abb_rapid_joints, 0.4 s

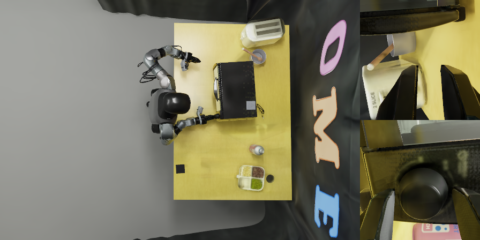R joints -13 -14 46 -6 -69 33 -6, 300 -36 70, 95 28 -11, 14 -9 99, 38. L joints 47 53 36 -7 36 -38 8, 181 314 115, 91 -19 -38, -37 8 -93, 14. Camera 32 -99 1988, 2 2 -100, 100 4 2
T_ROB_R: MoveAbsJ [-13.3,-14.2,45.9,-5.6,-69.3,33.1,-6.4], vmax, fine, tool0;
T_ROB_R: g_MoveTo 37.7;
T_ROB_L: MoveAbsJ [47.4,52.9,36.3,-6.9,35.8,-37.9,8.3], vmax, fine, tool0;
T_ROB_L: g_MoveTo 14.4;

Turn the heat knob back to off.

T_ROB_R: MoveAbsJ [-10.2,-15.5,45.8,-9.0,-68.4,32.3,-7.4], vmax, fine, tool0;
T_ROB_R: g_MoveTo 54.1;
T_ROB_L: g_MoveTo 15.1;
